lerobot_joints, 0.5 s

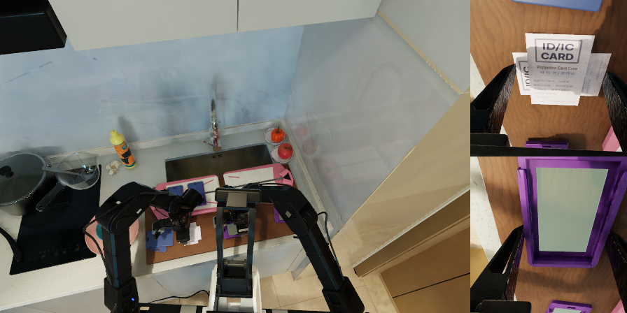R joints 52 127 -104 49 -19 -54, 291 -20 36, 1 1 -100, 97 22 1, 66. L joints -33 98 -54 25 14 -132, 255 191 39, 0 -1 -100, 98 18 0, 71. Camera -104 2 1071, 57 1 -82, 4 -100 1
{"right_j1.pos": 52.1, "right_j2.pos": 127.1, "right_j3.pos": -103.6, "right_j4.pos": 48.7, "right_j5.pos": -19.1, "right_j6.pos": -54.1, "right_grip.pos": 72, "left_j1.pos": -33.4, "left_j2.pos": 98.2, "left_j3.pos": -54.0, "left_j4.pos": 24.5, "left_j5.pos": 13.8, "left_j6.pos": -131.6, "left_grip.pos": 77}

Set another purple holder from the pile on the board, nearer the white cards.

{"right_j1.pos": 51.7, "right_j2.pos": 127.4, "right_j3.pos": -102.8, "right_j4.pos": 47.8, "right_j5.pos": -18.8, "right_j6.pos": -54.4, "right_grip.pos": 93, "left_j1.pos": -32.8, "left_j2.pos": 100.1, "left_j3.pos": -52.7, "left_j4.pos": 21.8, "left_j5.pos": 13.5, "left_j6.pos": -130.9, "left_grip.pos": 76}
